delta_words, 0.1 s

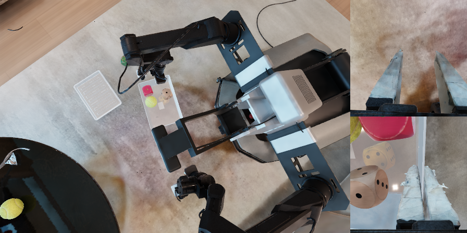R -98 1032 405, -21 97 -16, -29 9 95, 2. L 59 932 -86, -27 96 -2, -41 -10 91, 39. Camera 1159, 0 98 20, 100 0 0

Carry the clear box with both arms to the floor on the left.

R right 6 up 1 near 35 tipnear 1 ccw 1 close 2 L right 0 close 1
